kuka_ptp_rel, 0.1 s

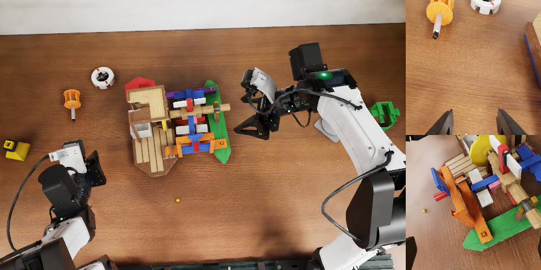R joints 7 103 82 -55 -47 -52, 357 -78 194, 5 75 -66, 93 -28 -25, 94. L joints 21 78 11 34 15 1, 310 315 74, 85 3 -53, 13 -98 15, 35. Camera 19 32 914, 37 -2 -93, -4 -100 0

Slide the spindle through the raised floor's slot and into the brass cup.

R: PTP_REL {A1 -0.22, A2 -0.10, A3 0.20, A4 -0.23, A5 1.42, A6 2.18}
R: GRIP(94.9)
L: PTP_REL {A1 0.49, A2 4.15, A3 2.50, A4 2.12, A5 -0.51, A6 0.72}
L: GRIP(36.0)
